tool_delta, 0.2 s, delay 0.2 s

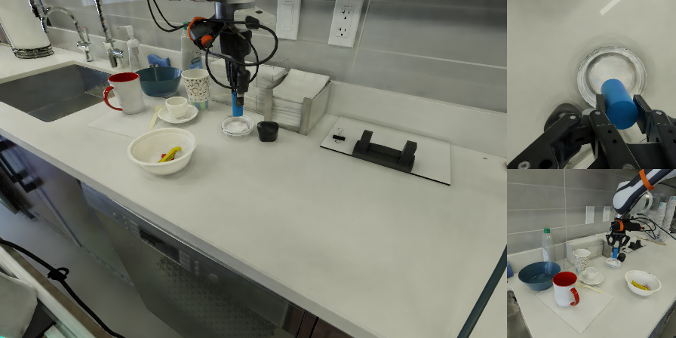R -41 280 649, 0 100 0, -33 0 94, 29. Camera 383, 1 63 78, 100 -1 0

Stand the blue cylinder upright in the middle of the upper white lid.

R502501508500500500471
